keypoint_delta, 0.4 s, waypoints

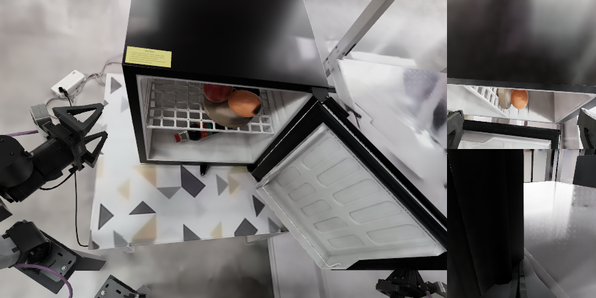R 579 551 20, 42 -1 91, 91 1 -42, 0. L -153 495 276, 55 13 82, 7 -99 12, 88. Camera 871, 20 88 44, 98 -22 0

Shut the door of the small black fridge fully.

R469489472478518506479522509 L500500500500495500499504499
